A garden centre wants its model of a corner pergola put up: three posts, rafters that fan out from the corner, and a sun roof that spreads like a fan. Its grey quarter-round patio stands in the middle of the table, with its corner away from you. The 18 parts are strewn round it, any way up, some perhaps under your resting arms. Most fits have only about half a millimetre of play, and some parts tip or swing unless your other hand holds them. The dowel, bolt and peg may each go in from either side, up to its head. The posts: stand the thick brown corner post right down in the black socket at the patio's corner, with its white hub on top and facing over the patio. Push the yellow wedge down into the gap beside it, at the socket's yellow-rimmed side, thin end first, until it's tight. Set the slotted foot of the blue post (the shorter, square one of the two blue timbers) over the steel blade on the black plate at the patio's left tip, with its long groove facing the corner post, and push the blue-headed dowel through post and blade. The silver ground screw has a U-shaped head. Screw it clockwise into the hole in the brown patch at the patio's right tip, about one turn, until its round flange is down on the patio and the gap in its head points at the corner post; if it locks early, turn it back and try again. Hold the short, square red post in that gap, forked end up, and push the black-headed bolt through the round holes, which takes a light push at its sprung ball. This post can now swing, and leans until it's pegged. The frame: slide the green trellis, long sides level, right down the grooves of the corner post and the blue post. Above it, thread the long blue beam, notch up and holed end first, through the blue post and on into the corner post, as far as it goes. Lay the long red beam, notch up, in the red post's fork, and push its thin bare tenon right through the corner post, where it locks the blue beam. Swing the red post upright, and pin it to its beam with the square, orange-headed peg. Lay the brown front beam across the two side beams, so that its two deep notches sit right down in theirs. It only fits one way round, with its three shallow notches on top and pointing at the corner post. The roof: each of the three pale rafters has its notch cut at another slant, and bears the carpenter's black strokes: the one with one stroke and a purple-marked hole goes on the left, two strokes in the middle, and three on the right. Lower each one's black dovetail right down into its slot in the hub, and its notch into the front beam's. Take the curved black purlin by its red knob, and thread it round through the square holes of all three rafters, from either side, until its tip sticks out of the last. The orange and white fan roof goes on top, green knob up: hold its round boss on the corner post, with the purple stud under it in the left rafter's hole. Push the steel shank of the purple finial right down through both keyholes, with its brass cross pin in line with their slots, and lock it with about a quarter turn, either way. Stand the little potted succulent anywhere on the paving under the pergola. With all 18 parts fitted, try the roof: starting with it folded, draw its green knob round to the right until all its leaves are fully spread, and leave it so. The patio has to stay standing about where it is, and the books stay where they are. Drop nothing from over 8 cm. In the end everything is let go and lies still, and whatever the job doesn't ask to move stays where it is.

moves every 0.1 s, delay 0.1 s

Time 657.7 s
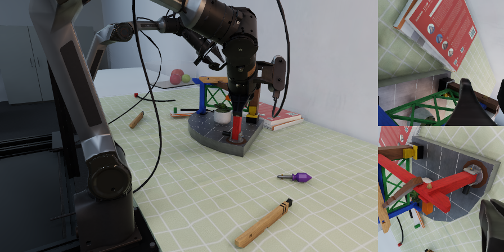C520 R534543407519571568480571432000 L536531517571569484566427480028

L494537494486496511500
L494533494487497510500
L493537492486497511500
L492540491486496513500
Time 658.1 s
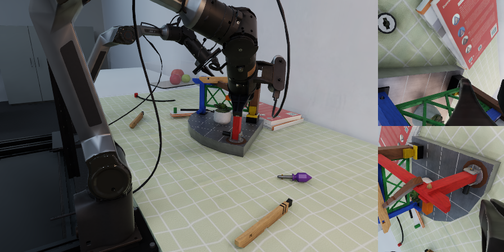C520 R534543407519571568480571432000 L535542516564573477574433493028

L493534491487496512500
L491535489487496512500
L491535488488497512500
L491533487488498511500
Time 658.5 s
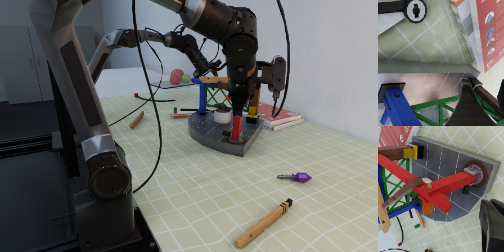C520 R534543407519571568480571432000 L533554515557577472581442505028

L493523490491499508500
L493519490492499507500
L493516490493499507500
L493515490493499507500
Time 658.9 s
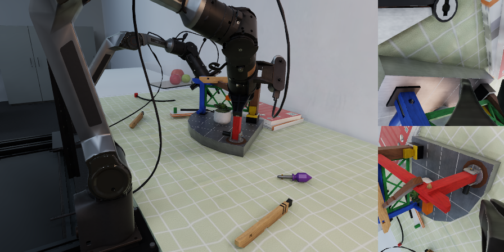C520 R534543407519571568480571432000 L531562514552579467585449512028

L494515491494499506500
L494513492494500506500
L495512492495500505500
L495510492495500505500
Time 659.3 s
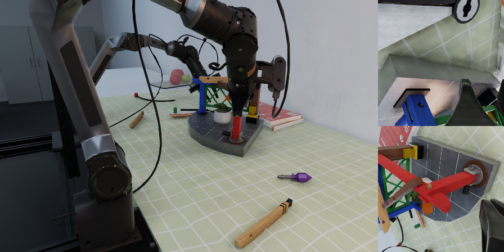C520 R534543407519571568480571432000 L530566513549580465587454516028

L495510491495500504500
L495510491495500504500
L496508492496501504500
L498504494497501503500
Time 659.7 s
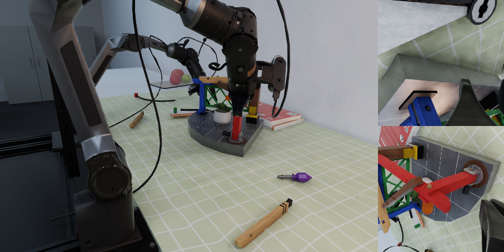C520 R534543407519571568480571432000 L529569512547581464588457519028

L498502494497501502500
L499501494498502501500
L499500495
L499500495
L499500495
L499500495
L499500495
L499500495
L499500495
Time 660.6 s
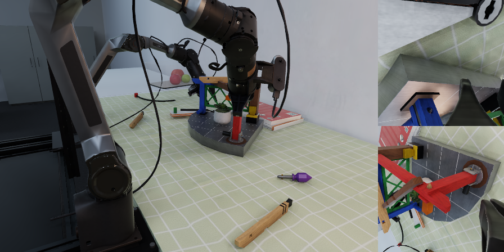C520 R534543407519571568480571432000 L529570512546581463589459520028

L499500495
L500499497
L501499498
hold
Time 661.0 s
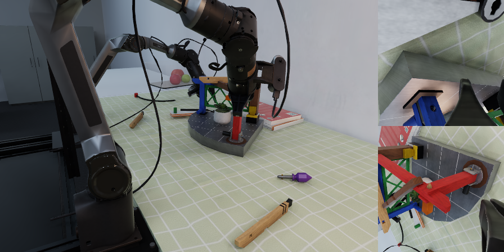C520 R534543407519571568480571432000 L528570511544581461590460520028

hold
L500499499500500500471
L500499500500500500471
L500506499500500500486
L500512499
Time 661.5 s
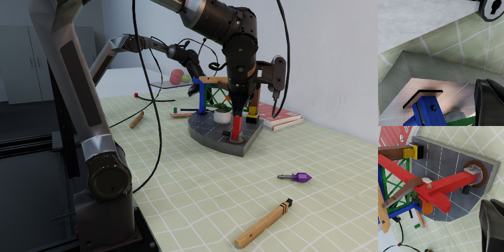C520 R534543407519571568480571432000 L528570510544581461590460520000

L500519498
L499524498
L500526499
L500525500
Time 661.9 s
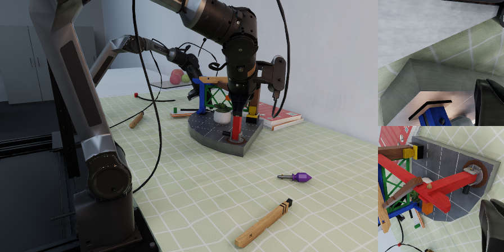C520 R534543407519571568480571432000 L528575509543580459590461519000

L499518498
L498511497
L498506496
L498502496
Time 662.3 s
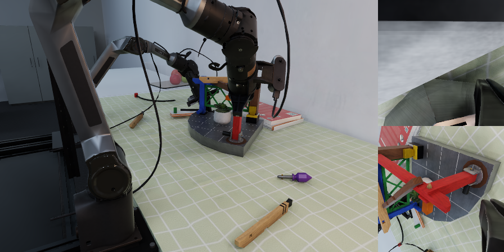C520 R534543407519571568480571432000 L527581508543580459590461519000

L497500496
L496498495501499499500
L494498494501498499500
L492498493
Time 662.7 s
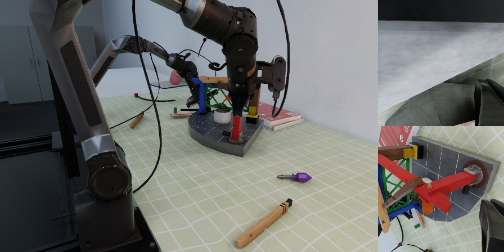C520 R534543407519571568480571432000 L527582508545580461589460522000

L492499492500499500500
L491500490500499501500
L489501489500499502500
L488502487499499502500
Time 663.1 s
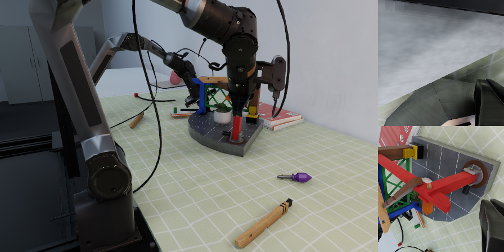C520 R534543407519571568480571432000 L526581508548580465587458525000

L488503485
L487504484498500502500
L486504482498501503500
L485505481498502503500
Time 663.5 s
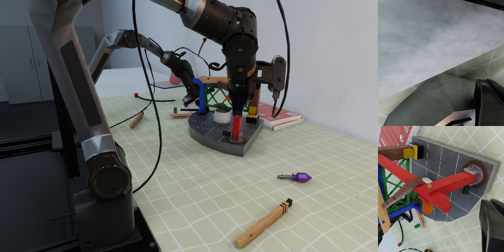C520 R534543407519571568480571432000 L524580509551580469585457530000

L485506479497502504500
L484507477497502504500
L486508478497504504500
L487509477497505505500
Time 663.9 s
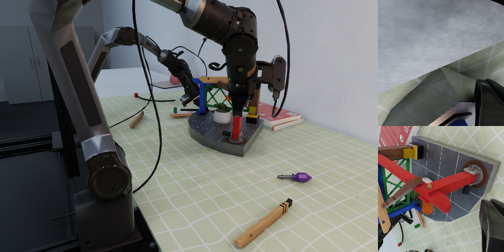C520 R534543407519571568480571432000 L523578509554579472583455533000

L488510477496506505500
L488510478496506505500
L488510477496507505500
L488510477496507505500
L488510478496507505500
L488510477496507505500
L488510477496506505500
L488510477496506505500
L488510478496507505500
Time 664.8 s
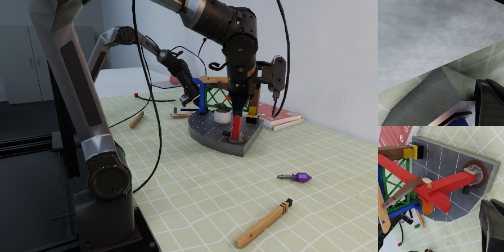C520 R534543407519571568480571432000 L523578509555579473583455534000

L488510478496507505500
L488510477496507505500
L500500500500500500500
hold
L499501498
L499501498
L500501502
L501502507500502501500
L500503507500507501500
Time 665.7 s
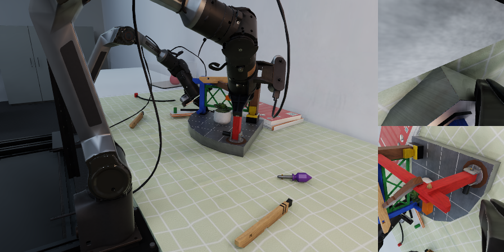C520 R534543407519571568480571432000 L523578509555579472583455533000

L497504505501511502500
L494504505502514502500
L493505505502515502500
L493505505502516502500
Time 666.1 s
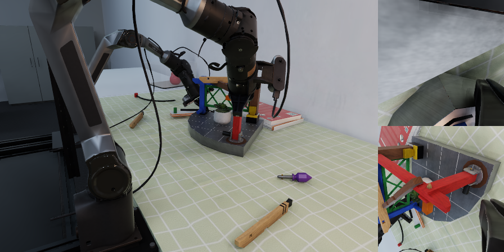C520 R534543407519571568480571432000 L524579509550579466586456524000

L493505505502516502500
L493505505503516502500
L493504505503515502500
L493503501502511502500
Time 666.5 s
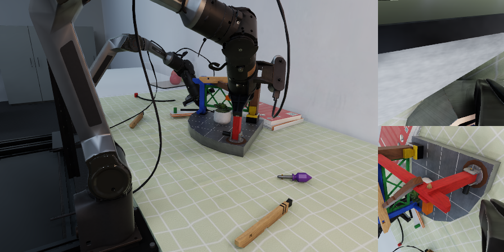C520 R534543407519571568480571432000 L523581509542580458590457509000

L493502498501506501500
L493502496
L493502494
L492502494
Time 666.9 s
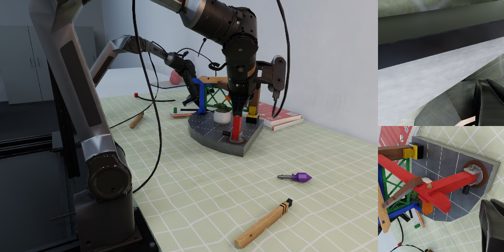C520 R534543407519571568480571432000 L522581509540581457590457503000

L492502492
L492502490
L491502489
L491502487499503502500
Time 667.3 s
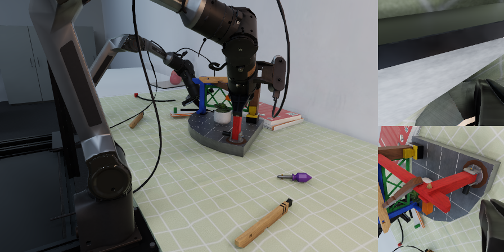C520 R534543407519571568480571432000 L522581509542581459590456504000

L490502486499503503500
L491502486499504503500
L491503486498504503500
L492503486498504503500
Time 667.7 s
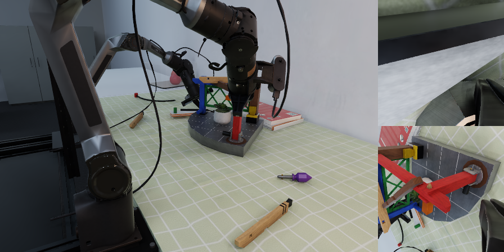C520 R534543407519571568480571432000 L521580510542581460589456505000

L492503486498504503500
L492503486498504503500
L492503486498504503500
L492503486498504503500
L492503486498504503500
L493503487498504503500
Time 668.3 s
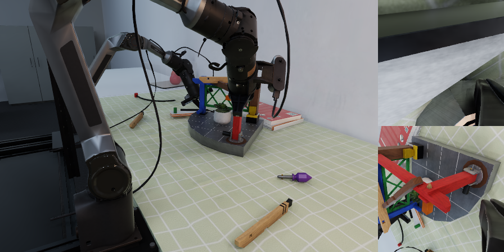C520 R534543407519571568480571432000 L521580510543581461589455505000

L494504487497504503500
L494504487497504503500
L494504487497504503500
L494504487497504503500
L494504487497504503500
L494504487497504503500
L494504487497504503500
L494504487497504503500
L494504488497504503500
L494504487497504503500
L494504487497504503500
L494504487497504503500
L494504487497504503500
L494504487497504503500
L494504487497504503500
L494504487497504503500
L493504486497504503500
L492504485497504503500
L492504484497504503500
L492504483497504503500
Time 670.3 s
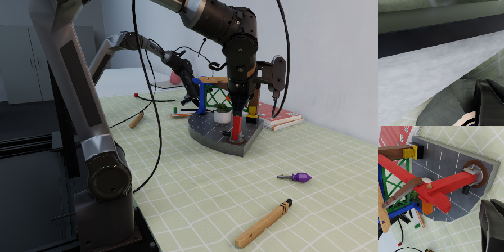C520 R534543407519571568480571432000 L521580510543581462589455505000

L492504482497505503500
L492504482496505504500
L492504482496505504500
L492505482496505504500
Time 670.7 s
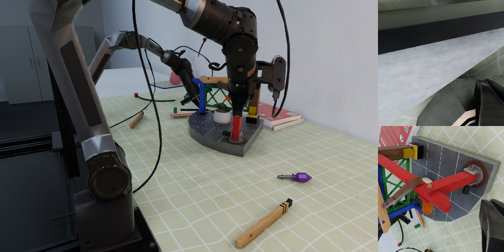C520 R534543407519571568480571432000 L521579510544582463589454504000

L492505482496505504500
L492505482496505504500
L493505482496505504500
L493505482496505504500
L492505482495505504500
L492505482495505504500
L493505482496505504500
L493505482496505504500
L492505482495505504500
L492505482495505504500
L492505482496505504500
L492505482496505504500
L493505482495505504500
L493505482496505504500
L492505482496505504500
L493505482495505504500
L493506482495505504500
L493505482495505504500
L492505482496505504500
L492505482496505504500
L493505482495505504500
L493505482495505504500
L493506482495505504500
L493505482495505504500
L492506482496505504500
L493505482496505504500
L493505482495505504500
L493505482495505504500
L493505482495505504500
L493506482495505504500
L493506482496505504500
L492505481496505504500
L492505480495505504500
L492505481495505504500
L492505481496505504500
L492505481496505504500
L493505481495505504500
L493505481495505504500
L492505481495505504500
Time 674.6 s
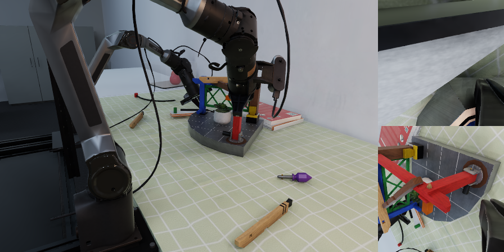C520 R534543407519571568480571432000 L520579510544582463589454504000

L492506481495505504500
L492506481495505504500
L493505481495505504500
L493505481495505504500
L492505481495505504500
L492506481495505504500
L492506481495505504500
L493505481495505504500
L493505481495505504500
L493505481495505504500
L492506481495505504500
L492506481495505504500
L492506481495505504500
L493505481495505504500
L493505481495505504500
L492505481495505504500
L492506481495505504500
L492506481495505504500
L493505481495505504500
L493505481495505504500
L493505481495504504500
L492506481495504505500
L492506481495505504500
L493505481495504504500
L493505481495504504500
L493505481495505504500
L493505481495505504500
L493505481495505504500
L492505481495505504500
L492506481495504505500
L492506481495505505500
L492505481495505504500
L492506481495505504500
L492506481495505505500
L493505481495505504500
L492506481495504505500
L492506481495504505500
L492506481495504504500
L492506481495505504500
L493505481495505504500
L493505481495505504500
L492505481495505504500
L492506481495505505500
L492506481495505505500
L492506481495505505500
L492506481495505505500
L492506481495505505500
L500500500500500500500
hold
L499501498
L499501498
L500501501
L501502504
L502505504499502501500
L503507503499503501500
L502507500499503501500
L500506498
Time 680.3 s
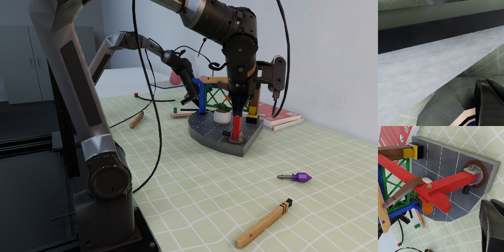C520 R534543407519571568480571432000 L521579509543581462589454503000

L499507495499502501500
L497508492498503502500
L496508489497504503500
L495509486496504504500
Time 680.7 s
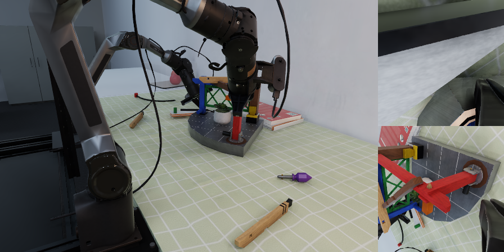C520 R534543407519571568480571432000 L521579509543581461589454501000

L494509483495504504500
L493509480494505505500
L491510477494506505500
L490510474493507506500
L488511471492507507500
L486510467491507507500
L484510464491508508500
L482511461490508508500
L480511457489509509500
L478511454488510510500
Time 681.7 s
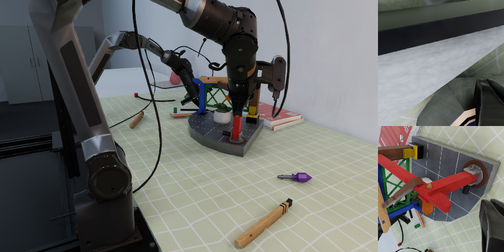C520 R534543407519571568480571432000 L521579509544581462588453502000

L476511450488511510500
L475512448487512511500
L476512449488512511500
L477512451488511510500
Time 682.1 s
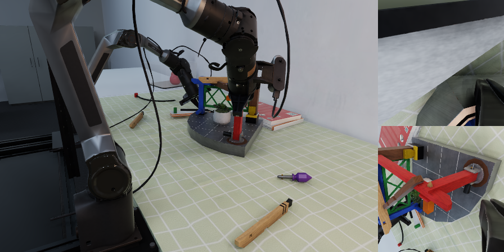C520 R534543407519571568480571432000 L519579508545581462588453504000

L478513451489511510500
L478513452489511510500
L479513453489511510500
L480513454489512510500
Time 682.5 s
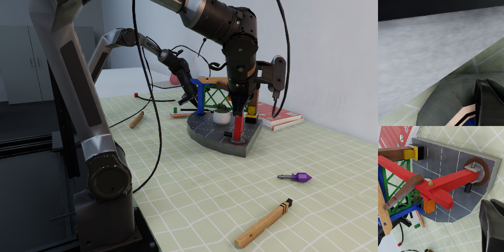C520 R534543407519571568480571432000 L518578507545581462588453505000

L481514455489512510500
L481514456489512510500
L485512467492509508500
L489511475494506506500
L490512477494506506500
L492511482496505505500
L493510487497503504500
L495510490498502503500
L496509493498502503500
L497509495499501502500
L497509497
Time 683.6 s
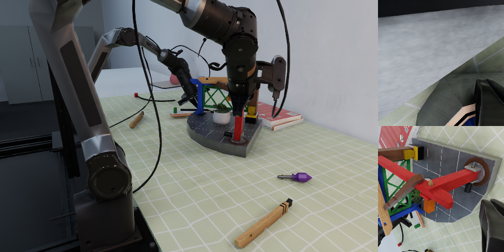C520 R534543407519571568480571432000 L518578507545581462588453506000

L497509499500500502500
L498509502
L498509504501499501500
L498508503
L498509503
L498508503
L498508503
L498508502
L498507502
L498507503
L498507503
L498507502
L498508502
L498507503
L498507502
L498507502
L500508504
L502509506
L501509502500500502500
L500510497499501502500
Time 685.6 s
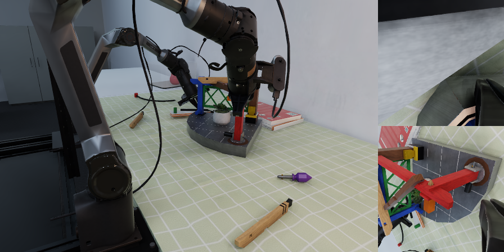C520 R534543407519571568480571432000 L518579507546581463588453506000

L498509493498502503500
L496510489497503504500
L495511484496504504500
L493512480495505505500
L491512475494507506500
L489513470492508507500
L487513466491509508500
L486514462490510509500
L484514459489511509500
L483514456489512510500
L483513455489512510500
L481513453488512510500
L480513451488511510500
L478513450488510510500
L477513449488509510500
L476513447488509510500
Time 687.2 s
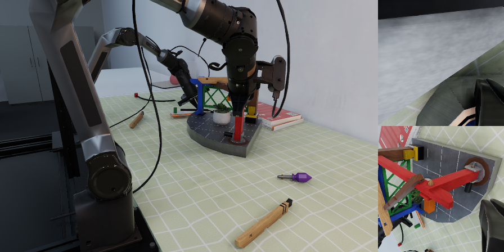C520 R534543407519571568480571432000 L518579507546581463588453507000

L476514448489509510500
L476514448489509510500
L476514447489509510500
L476515447488509510500
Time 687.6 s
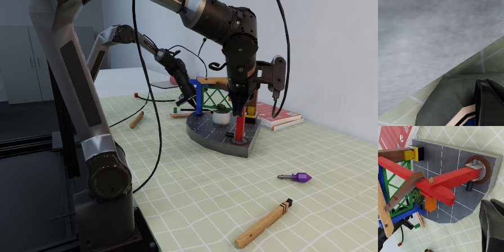C520 R534543407519571568480571432000 L516578505548581465587453510000

L476515447488509510500
L476515447488509510500
L476515446488510510500
L476515446488510510500
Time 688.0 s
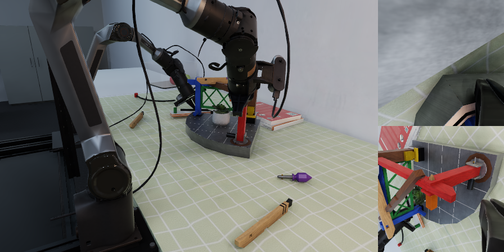C520 R534543407519571568480571432000 L515578504550580467587452514000

L476515446488510510500
L476516446488510510500
L477516449489511509500
L479516452489511509500
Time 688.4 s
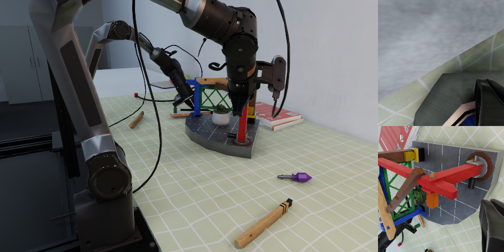C520 R534543407519571568480571432000 L513578503551580469586452517000

L484515463492509508500
L487514472494507507500
L487514472493508507500
L490513479495506506500
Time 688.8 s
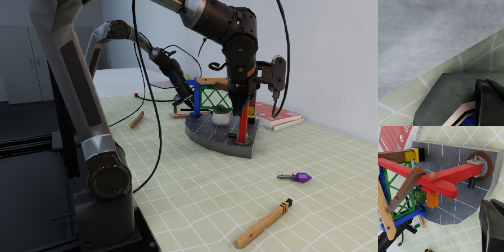C520 R534543407519571568480571432000 L513578503552580469586451518000

L492513485497504505500
L493512488498503504500
L493512490498503504500
L494512493499502504500
L495511495499502503500
L496511498500501503500
L496511501501500503500
L497511503
L497511504501499502500
L497510503
L497510503
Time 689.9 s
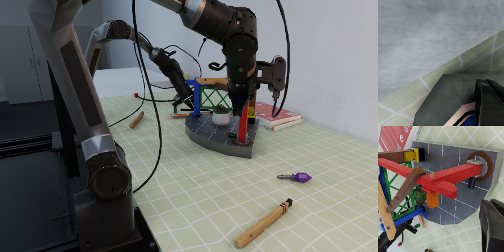C520 R534543407519571568480571432000 L513578503552580470586451518000

L497510503
L497510503
L497510503
L497510503
L497509503
L497508502
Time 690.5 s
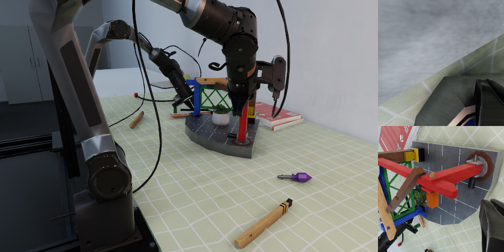C520 R534543407519571568480571432000 L513579503552580471586451518000

L498506501
L498505501
L498505500
L498504500
L498505500
L498505500
L498505500
L498504500
L498505500
L498504500
L498503500
L498503500
L498503500
L498503500
L498503499
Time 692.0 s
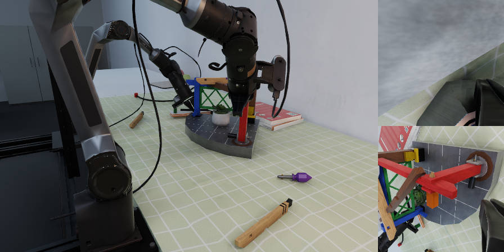C520 R534543407519571568480571432000 L513579504551581471586452518000

L499502499
L499502499
L499502499
L499501499
L499501498
L499501498
hold
L499501498
L499501498
hold
L499501494498505502500
L499500490496508503500
L497501483494510504500
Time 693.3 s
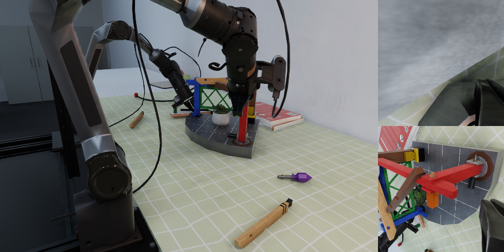C520 R534543407519571568480571432000 L513580504551581470586453517000

L495502476493509505500
L492503471492508505500
L490503466491509506500
L489503462490510506500
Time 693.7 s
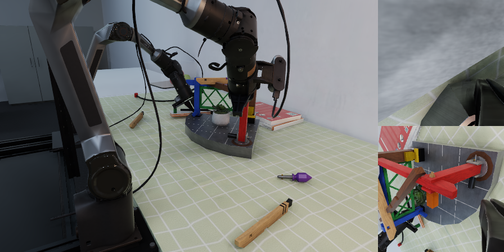C520 R534543407519571568480571432000 L513580504548581468588454514000

L488503458489511507500
L487503455488512507500
L485503452487512508500
L484503451487511507500
L483503450487511507500
L482503448487510507500
L480503447488510507500
L480503446488509507500
L481503447489509507500
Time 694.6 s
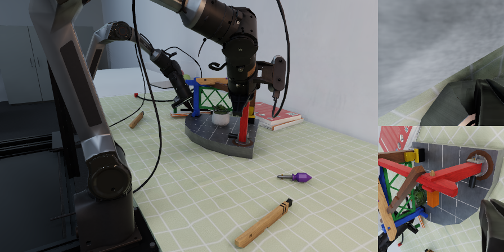C520 R534543407519571568480571432000 L512580503548581467587454516000

L481504448489509507500
L482504448489509507500
L482504448489508507500
L482504447489508506500
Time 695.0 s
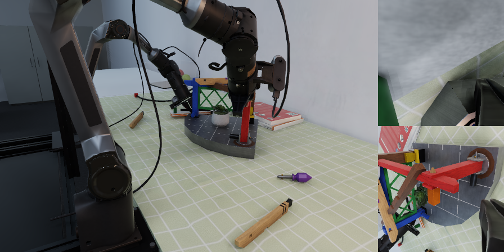C520 R534543407519571568480571432000 L510580501549581469587454518000

L482504448489509506500
L483504449488510507500
L487504457490509506500
L489503465492507505500
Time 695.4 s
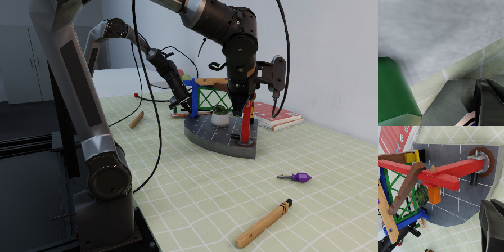C520 R534543407519571568480571432000 L509580500550581470586454520000

L493502475495505503500
L496502484497503502500
L499501493499500501500
L501499501501498500500
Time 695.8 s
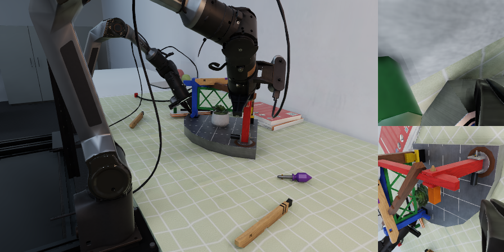C520 R534543407519571568480571432000 L509580500551581471586454520000

L503497505
L506494509501500499500
L506488510500501500500
L507480512499502499500
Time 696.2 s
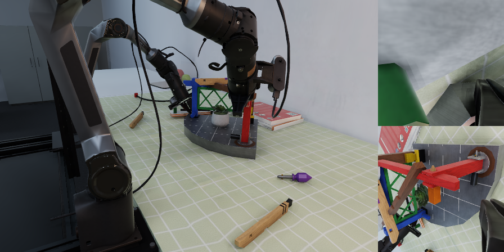C520 R534543407519571568480571432000 L509581501549582471587455520000

L507471514
L508463517501498497500
L510457521502496496500
L512452524503495494500
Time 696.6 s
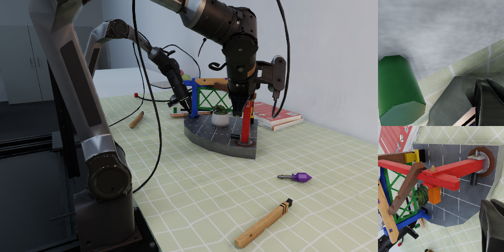C520 R534543407519571568480571432000 L507579500542583465591461516000

L514457524504495492500
L514464523505494491500
L514471521505494492500
L514473520505494492500
